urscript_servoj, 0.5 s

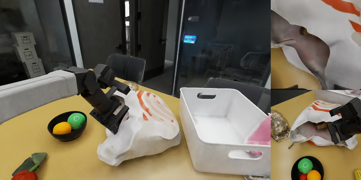R joints 2 96 92 -56 4 12, 380 8 124, 49 -5 -87, -18 -98 -5, 74. Camera 72 -319 510, 74 49 -46, 54 -84 -2
servoj([0.0270, 1.6826, 1.5989, -0.9787, 0.0624, 0.2048])
rq_move(0)

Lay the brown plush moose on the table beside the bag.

servoj([-0.0148, 1.8767, 1.8361, -0.9390, 0.2101, 0.5011])
